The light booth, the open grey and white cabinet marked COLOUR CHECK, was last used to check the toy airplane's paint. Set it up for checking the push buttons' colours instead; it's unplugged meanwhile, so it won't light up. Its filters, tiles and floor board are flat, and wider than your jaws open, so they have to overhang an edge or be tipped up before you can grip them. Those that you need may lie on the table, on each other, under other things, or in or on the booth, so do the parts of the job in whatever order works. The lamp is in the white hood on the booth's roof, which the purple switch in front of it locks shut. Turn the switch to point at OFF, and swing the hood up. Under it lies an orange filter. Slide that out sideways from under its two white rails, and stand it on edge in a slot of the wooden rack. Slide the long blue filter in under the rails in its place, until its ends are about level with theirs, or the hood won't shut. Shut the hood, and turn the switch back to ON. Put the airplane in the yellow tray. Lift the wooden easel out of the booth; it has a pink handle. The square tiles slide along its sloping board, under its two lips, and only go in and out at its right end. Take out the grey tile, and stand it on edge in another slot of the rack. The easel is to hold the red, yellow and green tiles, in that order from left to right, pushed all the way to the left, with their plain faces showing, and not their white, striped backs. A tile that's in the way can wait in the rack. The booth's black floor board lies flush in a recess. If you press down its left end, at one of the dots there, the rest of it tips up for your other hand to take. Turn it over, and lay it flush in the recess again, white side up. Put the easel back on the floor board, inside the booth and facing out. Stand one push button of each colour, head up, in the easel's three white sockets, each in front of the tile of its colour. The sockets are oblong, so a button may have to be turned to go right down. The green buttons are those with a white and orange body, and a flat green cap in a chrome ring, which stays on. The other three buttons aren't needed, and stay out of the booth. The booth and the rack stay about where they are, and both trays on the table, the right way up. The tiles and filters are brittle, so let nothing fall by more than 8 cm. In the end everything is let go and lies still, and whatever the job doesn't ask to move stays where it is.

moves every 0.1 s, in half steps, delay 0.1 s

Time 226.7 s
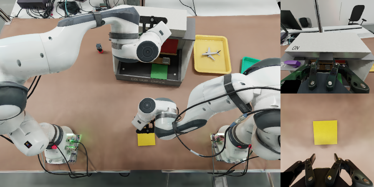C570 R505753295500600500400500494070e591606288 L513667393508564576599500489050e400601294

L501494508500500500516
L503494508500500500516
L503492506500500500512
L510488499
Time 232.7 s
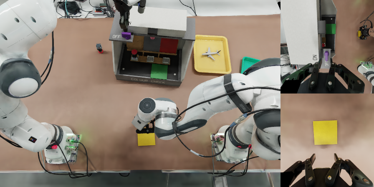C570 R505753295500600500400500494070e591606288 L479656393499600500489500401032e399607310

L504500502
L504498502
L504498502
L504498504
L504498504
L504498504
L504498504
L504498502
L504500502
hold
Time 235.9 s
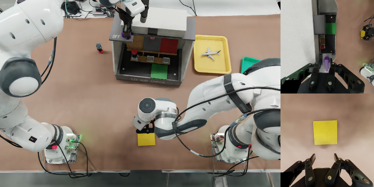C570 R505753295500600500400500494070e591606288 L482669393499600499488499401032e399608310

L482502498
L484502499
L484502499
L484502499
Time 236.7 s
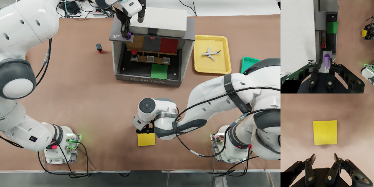C570 R506753295500600500400500494070e591606288 L479669394500600502490502401032e397605308

L507504495
L508500497
L508498499
L508498499
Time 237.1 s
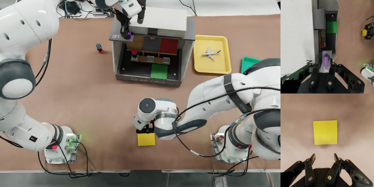C570 R506753295500600500400500494070e591606288 L479669393500600501489501401032e397605308

L508498499
L506498499
L504498500
L504498502
L502498502
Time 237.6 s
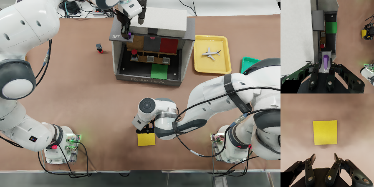C570 R505753295500600500400500494070e591606288 L479669393500600501489501401032e397605308

hold
hold
hold
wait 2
L500502502498500500468
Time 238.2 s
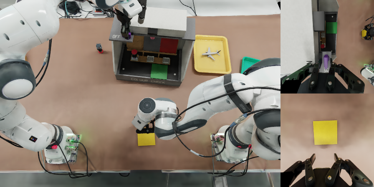C570 R505753295500600500400500494070e591606288 L479669393500600501489501401032e397605308

L500502500498500500468
L500502500500500500469
L500500500500500502484
L500500500500500500486
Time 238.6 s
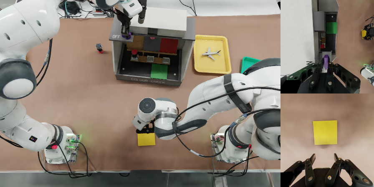C570 R505753295500600500400500494070e591606288 L479669393500600501489501401014e397605308

L500500500500500500485
L500500500500500500485
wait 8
L500500500500514502490
L500500500500528502490
L500500500500554502490
L500500500500574502490
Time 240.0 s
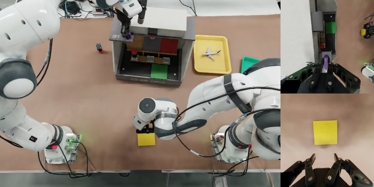C570 R505753295500600500400500494070e591606288 L479669393500600500480500402014e397606308

L500500500502592502490
L500500500502604502490
L500500500502610502490
L498500500502614502490
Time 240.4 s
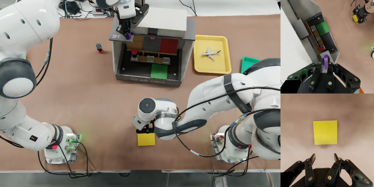C570 R505753295500600500400500494070e591606288 L480669393500600500436500423014e397606309

L498500498502612502490
L498500498504610502490
L498500498504600502490
L498500498504592502490
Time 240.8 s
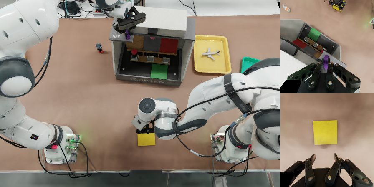C570 R505753295500600500400500494070e591606288 L480669394501600499404501472014e396606310

L496500498506580503490
L496500498506570503490
L496500498506554503490
L496500498506544503490
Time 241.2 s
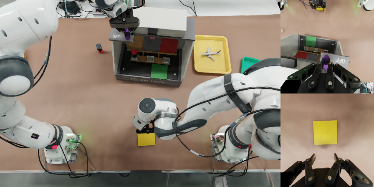C570 R505753295500600500400500494070e591606288 L480669394501600498400501501014e395606310

L496500498508530503490
L496500498508520503490
L496500498508512503490
L496500498508510503490
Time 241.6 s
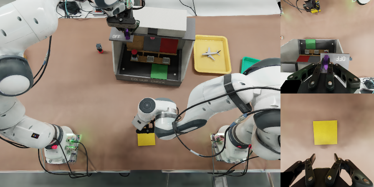C570 R505753295500600500400500494070e591606288 L480669394501600498401502511014e395606310

L496500498508510503490
L496500498508508503490
L496500498506506503490
L496500498504504502490
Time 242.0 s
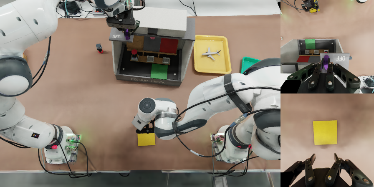C570 R505753295500600500400500494070e591606288 L480669394501600500401501513015e395605310

L494500497
L494502497
L494502497
L494502497
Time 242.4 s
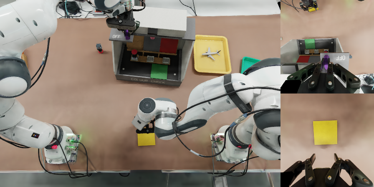C570 R505753295500600500400500494070e591607288 L480669394501600502401500514015e394605309

L494502497
L494502497
R498516496 L494502497
R497532490 L494502497
R495546486 L494502497
R489550485 L494502497
R487546487 L494502497
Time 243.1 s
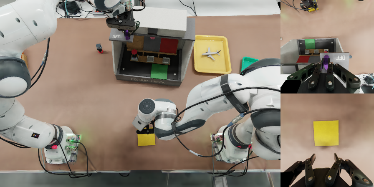C570 R506757293502600498400502494070e589608288 L480669394501600502401500514015e394605309

R487538491 L494502497
R486532495 L494502497
R488526499 L494500497
R490520501506502505500 L496500498
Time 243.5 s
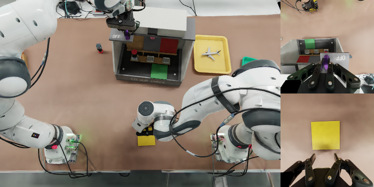C570 R506762291502600497400502493070e586611289 L480669394501600502401500514015e394605309

R490518501506500505500 L496500496
R492516501506500505500 L496500496
R492514501506502505500 L496500498
R492514501506502503500 L496500496
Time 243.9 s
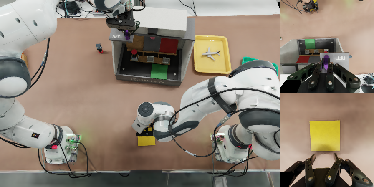C570 R506764291502600497400502493070e584612289 L480669394501600502401500514015e394605309

R492516501506502503500 L496500496
R492512501506500505500 L496500498
R492510503506500505500 L496500498
R492506503506502505500 L496500496
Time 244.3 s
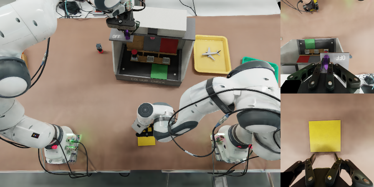C570 R506765290502600497400502493070e583613289 L480669394501600502401500514015e394605309

R494504503506502505500 L496500496
R494504503506502505500 L496500498
R494504503506500505500 L496502496
R496504502 L496502496
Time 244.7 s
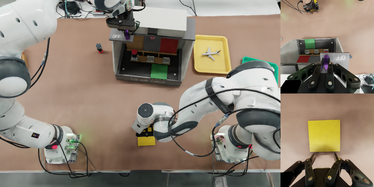C570 R505765291501600499400501493070e583613289 L480669394501600502401500514015e394605309

R500504500 L496500498
L496500498
R504502500 L496500496
R504502500 L496500496
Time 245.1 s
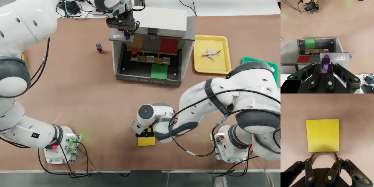C570 R504765291500600500400500493070e583613289 L480669394501600502401500514015e394605309

R504502500 L496500496
R504502500 L496500496
R504502500 L494500497
R506502501 L496500498
R506502501 L496500496
R506498501 L494500497
R506492501 L496500498
R506492501 L496500498
R506492501 L496502496
R507492493 L496500498
R506494482 L496500496
R506494472 L496500498
R507494463 L496500498
R508494453 L496500498
R509494447498498498500 L496500496
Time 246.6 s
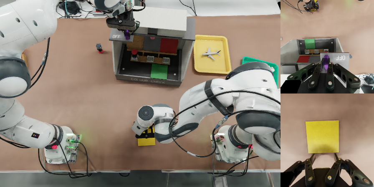C570 R504765289500600500400500494070e583613288 L480669394501600502401500514015e394605309

R500500500500500500500 L496500496
R500500500 L496500498
R501500516 L496500498
R501500516 L496500498
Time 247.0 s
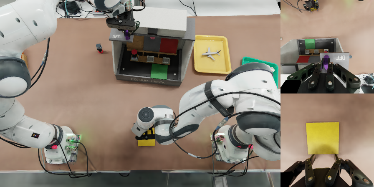C570 R504765288500600500400500494070e583613288 L480669394501600502401500514015e394605309

R501500516 L496500496
R499500514 L496500498
R499500510 L494502497
R499494508 L496500496
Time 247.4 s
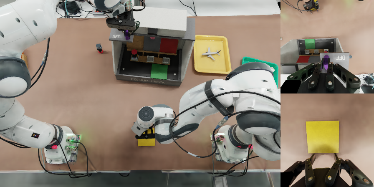C570 R504765289500600500400500494070e583613288 L480669394501600502401500514015e394605309

R498490504 L496500496
R498490500 L496500496
R498490496 L496500496
R502490482 L496500496
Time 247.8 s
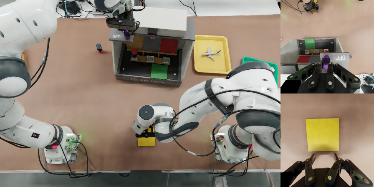C570 R504765291500600500400500495070e583613289 L480669394501600502401500514015e394605309

R504490472 L496500498
R506490460498494500500 L496500498
R506490450 L496500498
R505490444 L496500496
R505490442 L496500498
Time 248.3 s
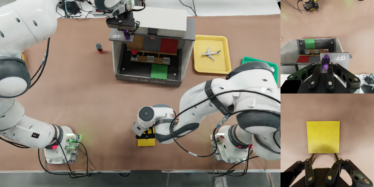C570 R504765288500600500400500493070e583613288 L480669394501600502401500514015e394605309

R505490442500498500500 L496500496
R505490440 L496500498
R505490440 L496500498
R505490440500498500500 L496500496
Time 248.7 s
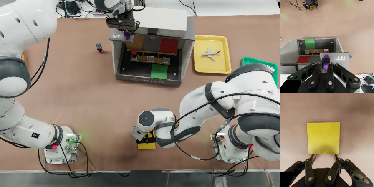C570 R504765281500600500400500491070e583613286 L480669394501600502401500514015e394605309

R505490442 L496500496
R505490444 L496500496
R505490444500498500500 L494500497
R505490444 L496500498
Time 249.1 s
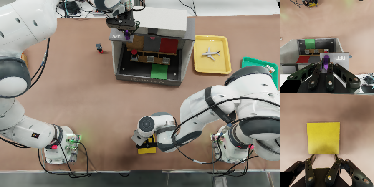C570 R505765276500600500400500490070e582613284 L480669394501600502401500514015e394605309

R505490444 L496500498
R505490444500498500500 L496500498
R505490444 L496500498
R503490444500498500500 L494500497
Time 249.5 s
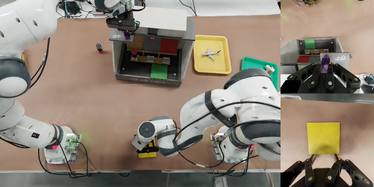C570 R505765270500600500401500489070e582613282 L480669394501600502401500514015e394605309

R503490446 L496500498
R503490446500498500500 L496500496
R501490446 L496500496
R501490448500498500500 L496500496
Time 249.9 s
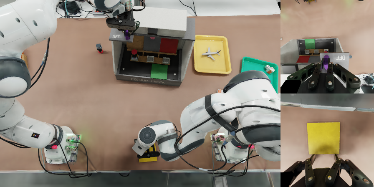C570 R506765263500600500401500488070e582613280 L480669394501600502401500514015e394605309

R501490448 L496500496
R499490448500498500500 L496500496
R499490446 L494500497
R499490448500498498500 L496500498
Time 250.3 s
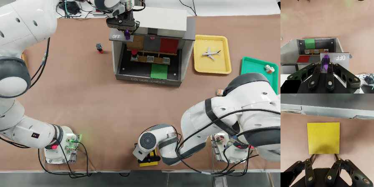C570 R506765257500600499401500486070e582613278 L480669394501600502401500514015e394605309

R498492458 L496500496
R495492463 L496500498
R495492467 L494500497
R495492467500498498500 L496500498
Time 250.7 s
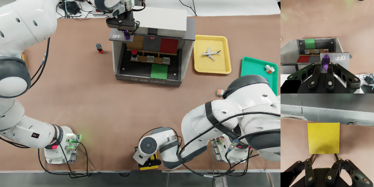C570 R506765254500600499401499485070e582613277 L480669394501600502401500514015e394605309

R495492469 L496500498
R493492469 L494500497
R493494467 L494500497
R493494467 L496500498
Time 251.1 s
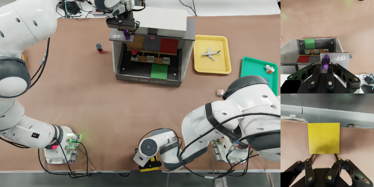C570 R507765252499600499401499484070e582613277 L480669394501600502401500514015e394605309

R493494471 L496500498
R492494475 L496500498
R492494479 L496500496
R490494481 L496500496
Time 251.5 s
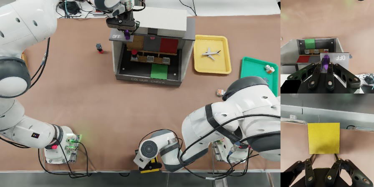C570 R507764250500600499401500484070e581613276 L480669394501600502401500514015e394605309

R491494483 L496500498
R493496489 L496500498
R496500496 L496500498
L496500498
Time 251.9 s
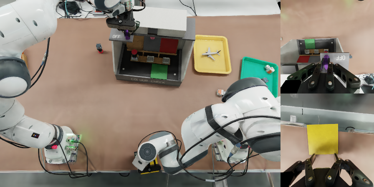C570 R505764248500600499401500484070e581613275 L480669394501600502401500514015e394605309

L496500496
L496500496
L496500498
L494502497
L496500498
L496500496
L496500498
L496500498
L496500498
L496500498498500502514
L496500498498500502513
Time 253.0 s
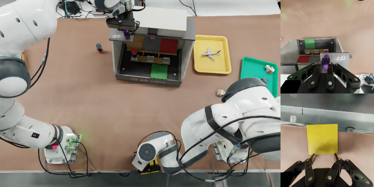C570 R505764248500600499401500484070e581613275 L480669394501600502401500514015e394605309

L496500498498500502513
L502498504500498498507
L509494511504498496500
L509494511504498496500
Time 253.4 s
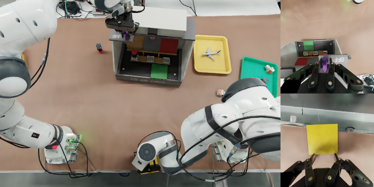C570 R505764248500600499401500485070e581613275 L478670392498600500401498516028e394605309

L509494511504498496500
L509496511504498496500
L509496511
L507498509
L503500506
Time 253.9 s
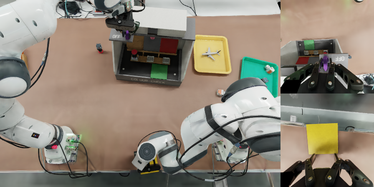C570 R506765249501600499401501485070e581613276 L479669393499600501401499516028e394605309

R498478504 L502500504
R493454513
R490426519 L500474502
R492400521 L498448500
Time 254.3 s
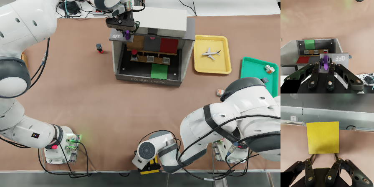C570 R505763251501600499401501485070e583612277 L479668393500600502401500515028e394605308

R496382524 L507424495506498499500
R500374522 L513410487510498499500
R508382527 L534416475524500500505
R515394533 L551424466534500499505
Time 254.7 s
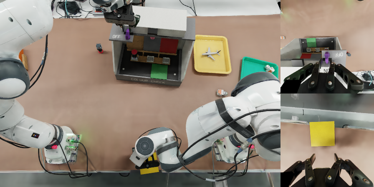C570 R503749255501600499401501485070e589607278 L482656393502599510401501514030e394603305

R518450522 L566440458542500500509
R519502510 L572456454548500498500
R519536494 L571474450550500498508
R511552487 L569488450551500496500
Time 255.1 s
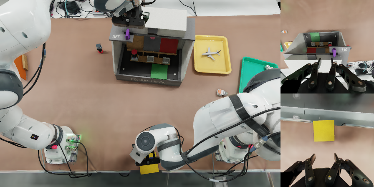C570 R506748258502600499401502485070e592605278 L494647389504595531401500514037e395600298

R501538490 L567502450551498496508
R493520493 L565512452551498496500
R490502497 L564526456553498497508
R486490499503500506500 L564538458553500495500
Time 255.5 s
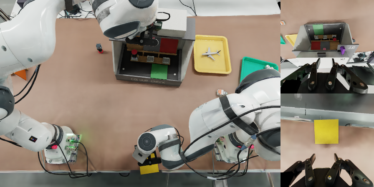C570 R507754257503600498401503484070e589607279 L506647382506583556401499513045e395598291

R486486499503500506500 L557552467553500495506
R486486499503502506500 L548562474551500494500
R490486499 L535568487545500494500
R494488499 L530572497541500494500
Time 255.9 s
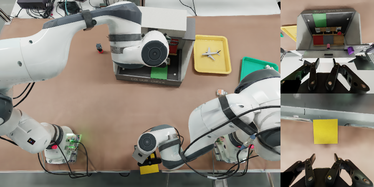C570 R506754256501600499401501484070e589607279 L515654377508563577401498512051e397598289

R496488502 L521582512539500493500
R498490502 L514588523539500493500
R500492502 L501594532535498495500
R502496502 L493594537533498495500
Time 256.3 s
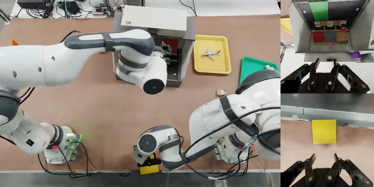C570 R505752256499600499401499485070e589607278 L517668380511543590401499513051e401601292

R506500503 L482588543530496497500
R506502503 L476582546530496497500
R506502501 L474578548530496497500
R506502501 L474572546528496497500
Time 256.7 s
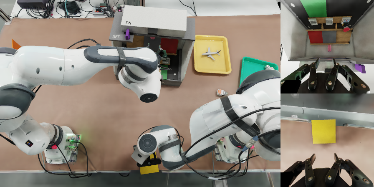C570 R505752256499600499401499485070e589607278 L513681386512528595401499512051e406604297

R506502501 L483552533520496498500
R506502501 L491538535516498497500
R506502501 L497522538514498497500
R504500500 L498516542512498499500
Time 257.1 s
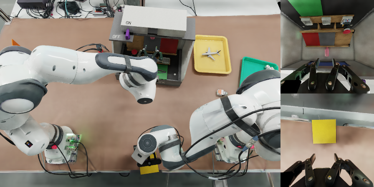C570 R505753256500600500401500485070e589607278 L511688391512522597401499512051e408607301

L499516538510496499500
L505512537508496499500
L509508533506498499500
L511504531
